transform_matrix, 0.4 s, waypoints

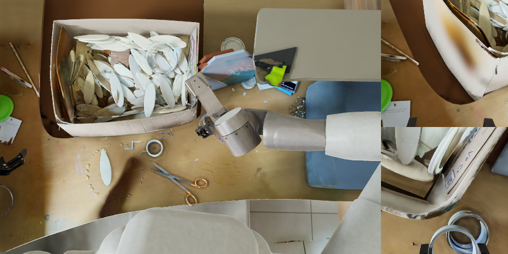R 351 -54 69, 28 19 -94, 56 -83 0, 51. L 262 444 143, 75 -31 -58, -38 -92 -1, 70. Camera 104 -7 1080, 23 0 -97, 2 -100 0
right matrix: 0.780 0.558 0.283 0.351 0.525 -0.830 0.190 -0.054 0.341 0.000 -0.940 0.069; gripper: 0.051
left matrix: 0.536 -0.381 0.754 0.262 -0.225 -0.925 -0.307 0.444 0.814 -0.005 -0.581 0.143; gripper: 0.070

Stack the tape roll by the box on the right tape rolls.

right matrix: 0.772 0.572 0.278 0.367 0.537 -0.820 0.198 -0.064 0.341 -0.004 -0.940 0.064; gripper: 0.040
